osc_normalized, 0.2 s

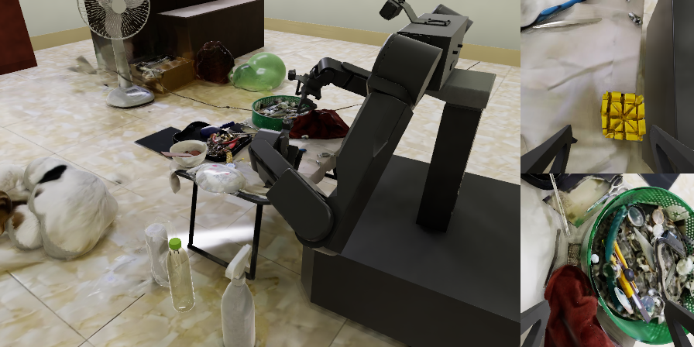R 451 -223 126, 59 1 -81, 48 -81 34, 99. L 300 155 85, 8 -64 -76, -99 -12 0, 69. Camera -177 1059 675, 45 -73 -52, -85 -53 0

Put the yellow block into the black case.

[0.000, 0.000, 0.000, 0.000, 0.000, 0.000, -0.98, -0.055, -0.024, -0.048, 0.043, 0.001, -0.117, -0.39]
